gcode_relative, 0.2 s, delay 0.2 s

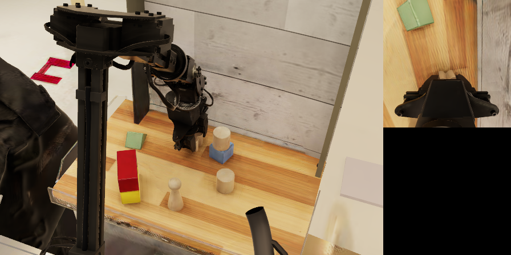R 367 23 22, 17 -3 -98, 97 -15 17, 27. Camera -179 -181 599, 68 26 -69, 35 -94 0

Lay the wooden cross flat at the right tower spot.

G91 G1 X3.2 Y-1.8 Z22.5 A-0.1 B-0.6 C-1.0 S0.0
